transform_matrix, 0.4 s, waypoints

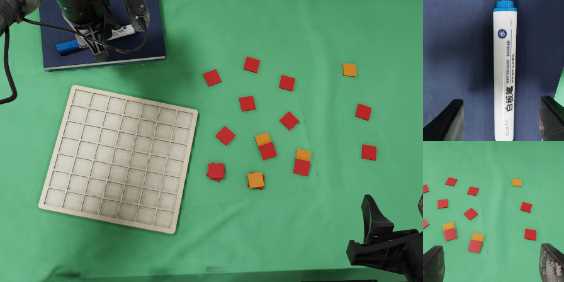R 119 -309 254, 81 0 -58, 0 -100 0, 66. L 464 78 56, 9 -13 -99, -94 -34 -4, 49. Camera 2 -6 865, 31 -12 -94, -4 -99 11
right matrix: 0.582 0.004 0.813 0.119 0.005 -1.000 0.002 -0.309 0.813 0.003 -0.582 0.254; gripper: 0.066
left matrix: 0.330 -0.939 0.091 0.464 -0.931 -0.340 -0.133 0.078 0.156 -0.041 -0.987 0.056; gripper: 0.049

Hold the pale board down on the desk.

right matrix: 0.858 -0.068 0.509 0.191 -0.064 -0.998 -0.026 -0.328 0.509 -0.010 -0.860 0.221; gripper: 0.050
left matrix: 0.017 -0.883 0.469 0.383 -0.988 -0.086 -0.125 0.111 0.151 -0.461 -0.874 0.094; gripper: 0.050
